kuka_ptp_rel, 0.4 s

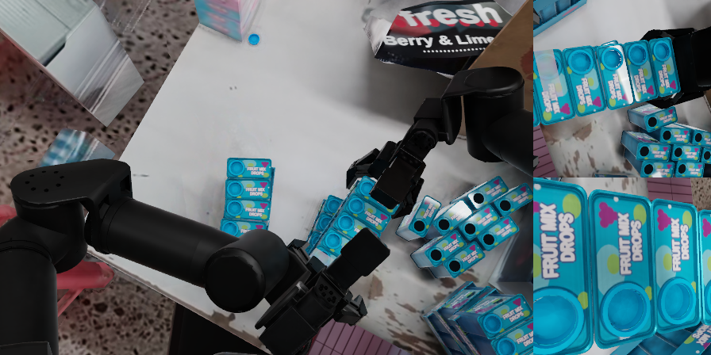R joints 96 -152 -47 -65 -19 -40 52, 349 -143 112, -45 23 -86, 47 88 0, 88. L joints -52 25 -91 -131 116 28 90, 204 -68 222, 32 -25 -91, -62 -78 0, 107. Camera 176 30 1057, 20 2 -98, 12 -99 0

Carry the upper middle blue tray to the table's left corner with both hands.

R: PTP_REL {A1 0.21, A2 0.28, A3 0.08, A4 1.05, A5 -0.76, A6 -0.50, A7 0.26}
R: GRIP(72.2)
